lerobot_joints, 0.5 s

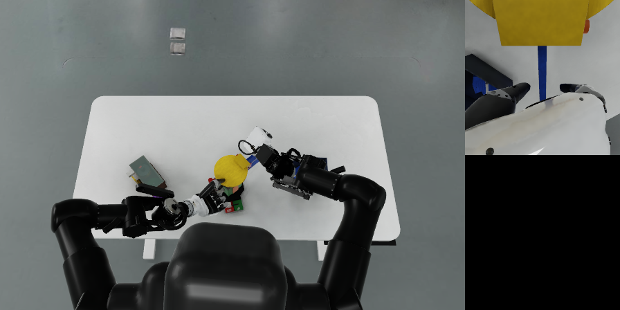R joints 85 -22 -16 80 -99 20 -22, 497 -128 135, 12 -16 -98, 78 63 -1, 37, tips -19 114 202, -19 175 220, -32 110 174, -53 115 167, -72 125 156. L joints -64 25 6 -103 -84 23 -24, 375 0 167, 79 -61 1, -1 -3 -100, 27, tips 30 115 190, 33 177 200, 39 126 149, 60 131 142, 82 135 135. Camera 15 -40 1221, 40 1 -92, -2 -100 -2
{"right_j1.pos": 84.8, "right_j2.pos": -22.0, "right_j3.pos": -15.5, "right_j4.pos": 80.3, "right_j5.pos": -99.5, "right_j6.pos": 20.4, "right_j7.pos": -21.5, "right_grip.pos": 41, "right_thumb_x.pos": -18.9, "right_thumb_y.pos": 114.3, "right_thumb_z.pos": 201.8, "right_index_x.pos": -18.5, "right_index_y.pos": 174.7, "right_index_z.pos": 219.6, "right_middle_x.pos": -31.6, "right_middle_y.pos": 109.7, "right_middle_z.pos": 174.2, "right_ring_x.pos": -52.9, "right_ring_y.pos": 115.3, "right_ring_z.pos": 167.2, "right_little_x.pos": -72.0, "right_little_y.pos": 125.0, "right_little_z.pos": 156.4, "left_j1.pos": -64.4, "left_j2.pos": 24.7, "left_j3.pos": 6.5, "left_j4.pos": -102.5, "left_j5.pos": -83.7, "left_j6.pos": 22.9, "left_j7.pos": -24.0, "left_grip.pos": 32, "left_thumb_x.pos": 30.1, "left_thumb_y.pos": 114.7, "left_thumb_z.pos": 189.7, "left_index_x.pos": 32.7, "left_index_y.pos": 177.2, "left_index_z.pos": 200.2, "left_middle_x.pos": 38.7, "left_middle_y.pos": 126.3, "left_middle_z.pos": 148.5, "left_ring_x.pos": 60.3, "left_ring_y.pos": 130.7, "left_ring_z.pos": 141.8, "left_little_x.pos": 81.5, "left_little_y.pos": 134.5, "left_little_z.pos": 135.4}

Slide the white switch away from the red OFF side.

{"right_j1.pos": 88.3, "right_j2.pos": -25.0, "right_j3.pos": -14.7, "right_j4.pos": 82.0, "right_j5.pos": -98.5, "right_j6.pos": 22.6, "right_j7.pos": -19.9, "right_grip.pos": 49, "right_thumb_x.pos": -18.9, "right_thumb_y.pos": 114.4, "right_thumb_z.pos": 201.7, "right_index_x.pos": -18.6, "right_index_y.pos": 174.1, "right_index_z.pos": 219.7, "right_middle_x.pos": -31.6, "right_middle_y.pos": 109.7, "right_middle_z.pos": 174.0, "right_ring_x.pos": -52.9, "right_ring_y.pos": 115.2, "right_ring_z.pos": 167.1, "right_little_x.pos": -72.0, "right_little_y.pos": 125.0, "right_little_z.pos": 156.4, "left_j1.pos": -62.2, "left_j2.pos": 29.6, "left_j3.pos": 8.4, "left_j4.pos": -109.8, "left_j5.pos": -81.5, "left_j6.pos": 21.1, "left_j7.pos": -27.2, "left_grip.pos": 38, "left_thumb_x.pos": 30.2, "left_thumb_y.pos": 115.0, "left_thumb_z.pos": 189.7, "left_index_x.pos": 32.7, "left_index_y.pos": 176.5, "left_index_z.pos": 200.1, "left_middle_x.pos": 38.7, "left_middle_y.pos": 126.3, "left_middle_z.pos": 148.5, "left_ring_x.pos": 60.3, "left_ring_y.pos": 130.7, "left_ring_z.pos": 141.8, "left_little_x.pos": 81.5, "left_little_y.pos": 134.5, "left_little_z.pos": 135.4}
